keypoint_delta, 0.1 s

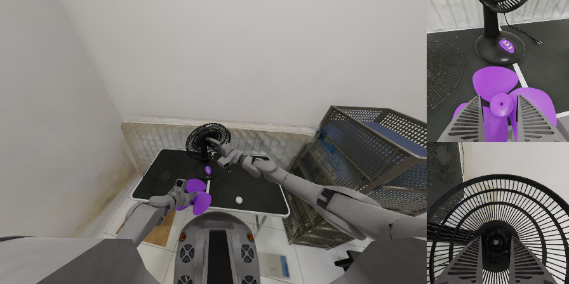R -29 501 624, -75 3 66, -14 -98 -12, 55. L -144 723 403, 19 76 62, 96 0 -29, 69. Base. Camera 811, 0 62 78, 100 0 0

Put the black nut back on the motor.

R499501504498494499500504500 L500500500504500499495500501 B500500500
